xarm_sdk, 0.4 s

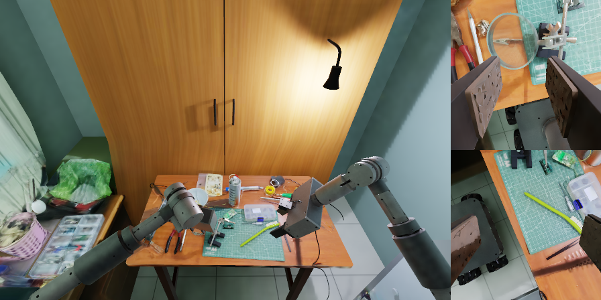R 473 -165 223, 19 43 -88, 92 -40 0, 78. L 508 98 131, 28 -9 -96, -25 -97 1, 33. Base. Camera 79 -1 808, 79 1 -61, 1 -100 0
right.set_servo_cartesian([472.6, -164.5, 223.0, 179.9, -28.0, 66.3])
right.set_gripper_position(850)
left.set_servo_cartesian([508.3, 97.5, 131.2, 179.2, -17.1, -14.0])
left.set_gripper_position(359)
base.move(0.0, 0.0, 0.0)

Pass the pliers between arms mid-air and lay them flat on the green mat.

right.set_servo_cartesian([472.6, -164.5, 223.0, 179.9, -27.9, 66.2])
left.set_servo_cartesian([576.9, 178.0, 128.9, 179.6, -3.4, -7.2])
left.set_gripper_position(353)
